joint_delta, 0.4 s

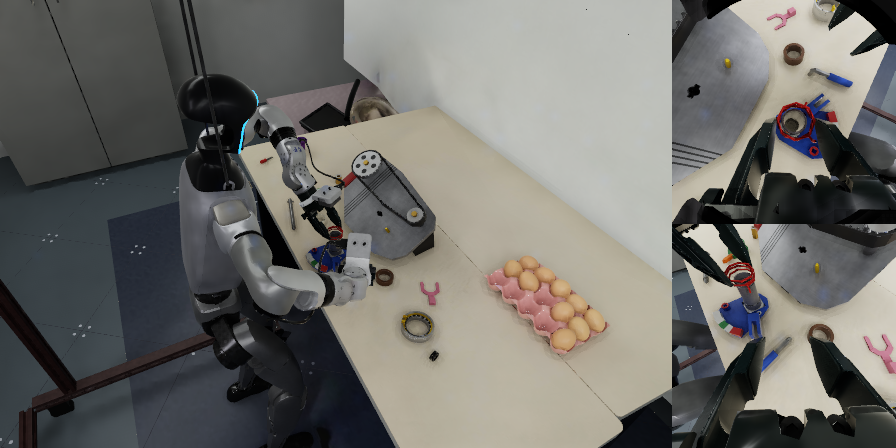R joints -16 -96 36 -14 66 -6 33, 248 -162 78, 39 72 -57, 87 -49 -1, 47. L joints -92 50 -88 -29 -103 28 35, 242 -25 76, 36 -57 -74, -85 -52 -2, 42. Camera -68 -805 863, 28 68 -67, 93 -38 0

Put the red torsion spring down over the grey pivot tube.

R500500500500500500500501 L556479512522556504499458
